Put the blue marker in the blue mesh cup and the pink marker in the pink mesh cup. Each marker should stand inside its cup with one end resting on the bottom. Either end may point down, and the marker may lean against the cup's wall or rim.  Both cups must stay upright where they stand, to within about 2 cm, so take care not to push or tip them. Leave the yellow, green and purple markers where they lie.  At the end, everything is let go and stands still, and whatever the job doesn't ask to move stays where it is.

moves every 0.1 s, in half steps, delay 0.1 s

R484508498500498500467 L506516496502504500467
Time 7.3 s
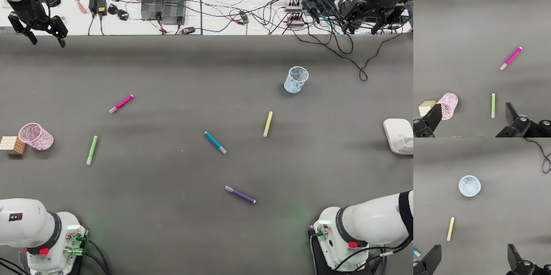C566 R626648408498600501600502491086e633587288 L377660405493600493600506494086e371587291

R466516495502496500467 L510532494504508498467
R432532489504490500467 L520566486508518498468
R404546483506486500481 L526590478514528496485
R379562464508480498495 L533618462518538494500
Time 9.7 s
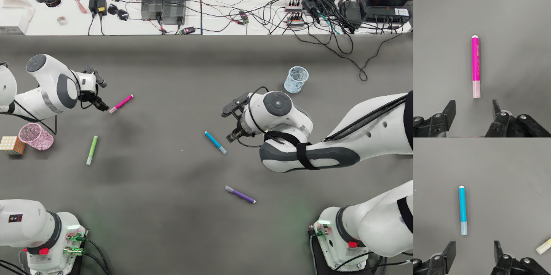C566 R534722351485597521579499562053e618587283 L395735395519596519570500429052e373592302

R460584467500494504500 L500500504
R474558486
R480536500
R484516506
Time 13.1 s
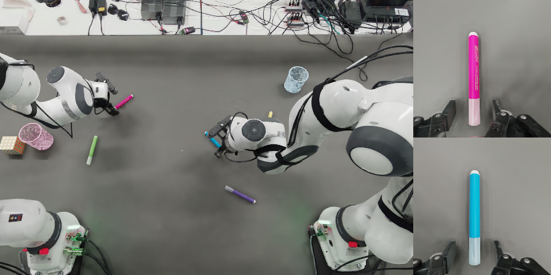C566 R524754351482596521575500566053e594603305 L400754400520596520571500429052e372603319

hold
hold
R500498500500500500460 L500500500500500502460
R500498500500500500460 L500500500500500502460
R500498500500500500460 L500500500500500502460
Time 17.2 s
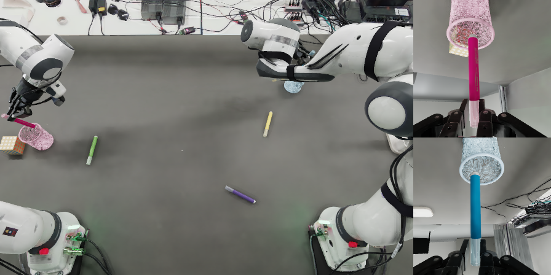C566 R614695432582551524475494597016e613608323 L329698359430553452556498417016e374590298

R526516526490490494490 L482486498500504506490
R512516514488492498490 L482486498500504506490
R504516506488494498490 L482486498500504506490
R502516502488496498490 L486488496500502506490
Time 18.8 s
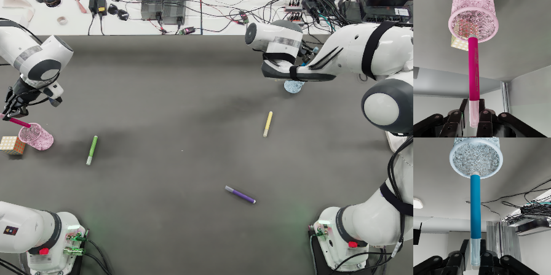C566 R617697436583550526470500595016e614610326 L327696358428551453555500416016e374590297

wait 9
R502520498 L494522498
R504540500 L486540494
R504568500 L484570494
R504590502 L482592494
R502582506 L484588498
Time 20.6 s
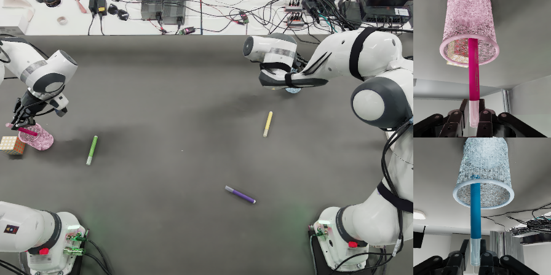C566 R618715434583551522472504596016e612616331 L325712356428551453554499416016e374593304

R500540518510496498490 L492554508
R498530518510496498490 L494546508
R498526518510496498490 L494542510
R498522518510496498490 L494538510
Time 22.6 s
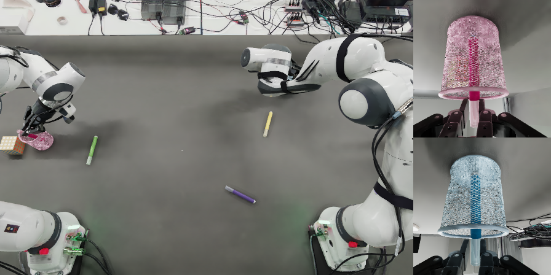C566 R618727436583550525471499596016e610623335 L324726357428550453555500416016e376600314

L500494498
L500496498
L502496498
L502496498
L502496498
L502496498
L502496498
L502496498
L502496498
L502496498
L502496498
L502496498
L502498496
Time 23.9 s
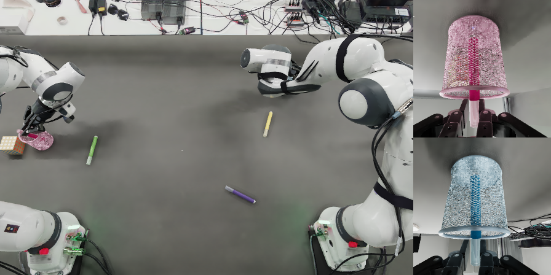C566 R618727436583550525471500596016e610623335 L324726358428550453555500416016e376600314

L502498496
L502500494
L500500494
L500500496
hold
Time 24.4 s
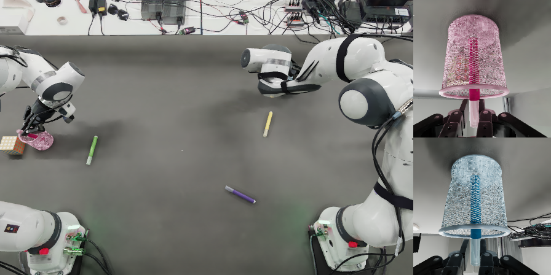C566 R618727436583550525471499596016e610623335 L324726357428550453555500416016e376599314

hold
R500500500500500500521 L502500500500502500520
R500500500500500500521 L502500500500502500520
R500500502500500500521 L500500500500502500520
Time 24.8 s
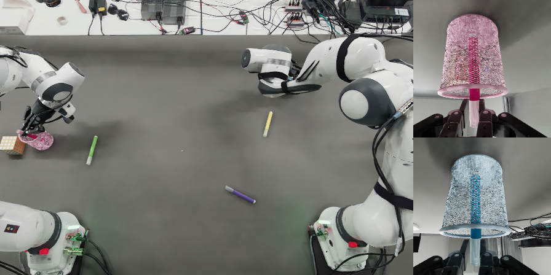C566 R618727436583550525471499596023e610623335 L324726357428550453555500416026e376599314

R500500502500500500513 L500500502500500500510
hold
hold
hold
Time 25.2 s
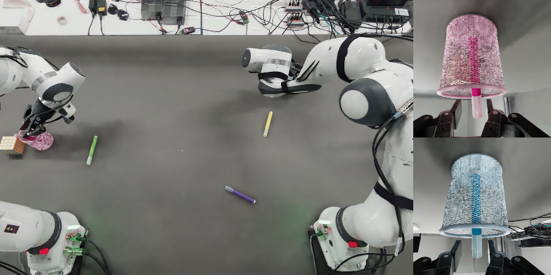C566 R618727436583550525471499596037e610622335 L324726357428550453554500416036e376599313

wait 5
R482486496 L512486510
R468470492 L526470518
R446440483500500500540 L546438531500500500540
R432412477498502500540 L563410537500500500540
R432400473498502498540 L571400535498498498540
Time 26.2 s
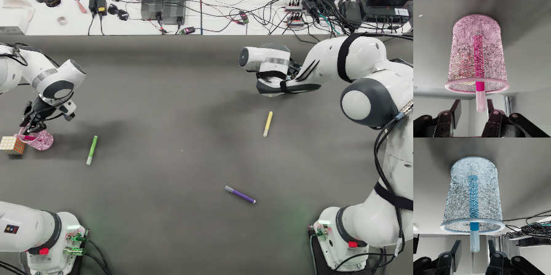C566 R612721436582550528470497595048e609620333 L327720361426550455553502415051e376598312

R436402469494504498538 L572402527496496496535
R454426471492504498526 L556426515496496494522
R468450476490504500515 L542450505494494494509
R484478482490506500500 L528476496494494494500
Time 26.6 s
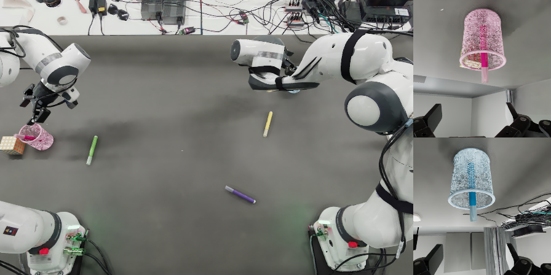C566 R605709434582549530469495595084e608616329 L334708366425550457552504415086e378595307

R494494484488506500500 L522492490492494494500
R496502484488506500500 L520502488492494496500
R496504486488506500500 L520502488494494496500
R494504486490506500500 L520504488494494496500
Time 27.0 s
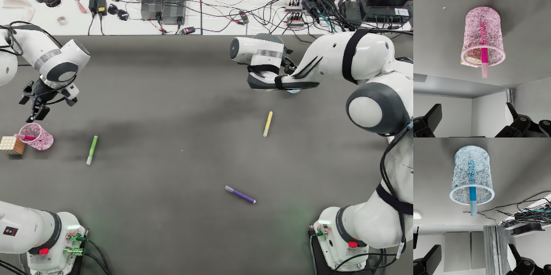C566 R604706433582548530468495595085e607615328 L334705367425551457552503415086e378594306

R494504486490506500500 L520504488494494496500
R494502490492504500500 L516502492494496496500
R494502496494502500500 L512502498
R496504500 L506502502
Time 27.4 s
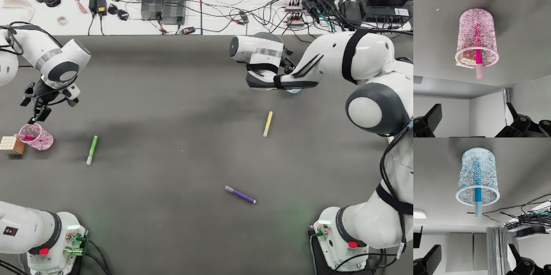C566 R603706431583550526470499596085e607615328 L337705365427551454554500416086e378594306

R500506502 L502502504
R500506504 L500504504
R502506504 L498504502
R500504502 L498506502
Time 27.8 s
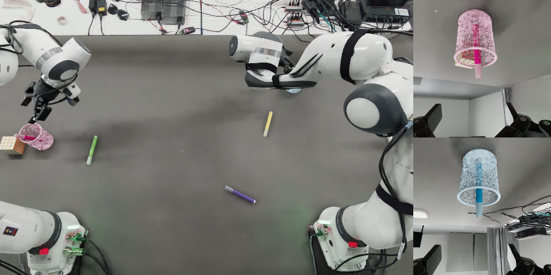C566 R603707431583550525471500596085e606615328 L337705365428551454554500416086e378594306

L498504502
hold
hold
hold
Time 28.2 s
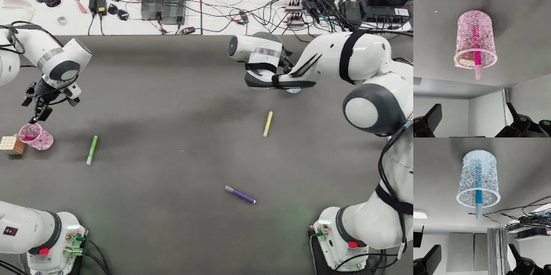C566 R603707432583550525471500596085e606616329 L337706365428551453554499416086e378595307

hold
hold
hold
hold
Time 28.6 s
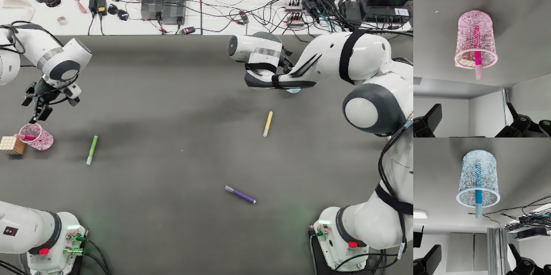C566 R603707432583550525471500596085e606616328 L337706365428551453554500416086e378595307

hold
hold
hold
hold
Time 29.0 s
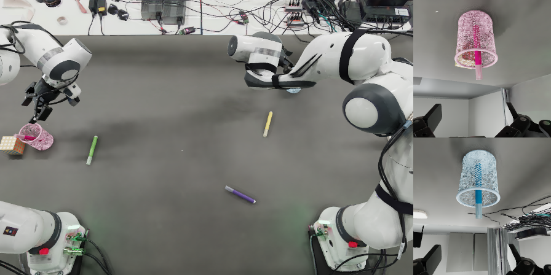C566 R603707432583550525471500596085e606616328 L337706365428551453554500416086e378595307

hold
hold
hold
hold
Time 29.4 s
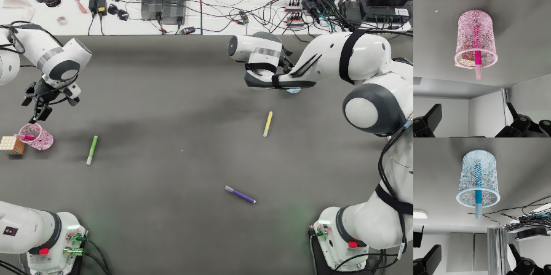C566 R603707432583550525471500596085e606616328 L337706365428551453554500416086e378595307

done
